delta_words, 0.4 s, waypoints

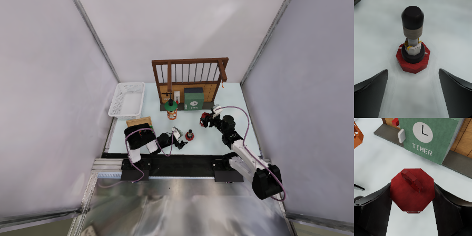R 175 780 462, -54 22 81, 84 4 55, 57. L 29 913 367, 87 22 45, 46 0 -89, 84. Camera 961, -2 86 50, 100 2 0

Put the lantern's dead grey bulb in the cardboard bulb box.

R right 61 down 25 away 52 tipaway 2 cw 33 close 40 L down 4 tipnear 1 tipleft 1 open 1
